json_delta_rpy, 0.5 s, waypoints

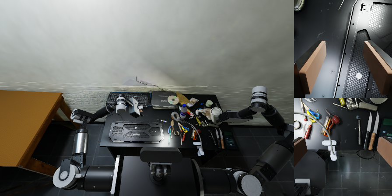R 338 -458 365, 30 0 -96, 1 -100 0, 74. L 498 102 196, 15 -45 -88, -98 -21 -6, 38. Camera -112 61 1129, 64 0 -77, 2 -100 2

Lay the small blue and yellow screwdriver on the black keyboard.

{"left": {"position": {"x": 30.6, "y": -161.4, "z": -95.4}, "rotation": {"roll": -6.9, "pitch": 2.5, "yaw": -19.7}, "grip": 0.39}}
